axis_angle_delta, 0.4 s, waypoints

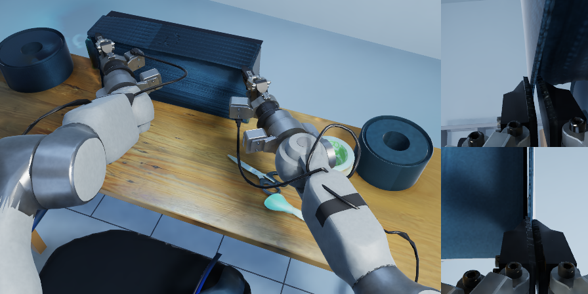R 847 214 191, 79 61 -1, 0 0 100, 4. L 834 597 194, 68 73 0, 0 0 -100, 5. Camera 122 -6 785, 61 24 -75, 36 -93 0

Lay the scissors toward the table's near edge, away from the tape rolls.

right position: -0.9 -0.7 0.1; rotation: -0.05 0.12 0.99 0.2; gripper: 2.4
left position: -0.9 -0.9 0.1; rotation: -0.89 -0.28 0.35 0.3; gripper: 2.4
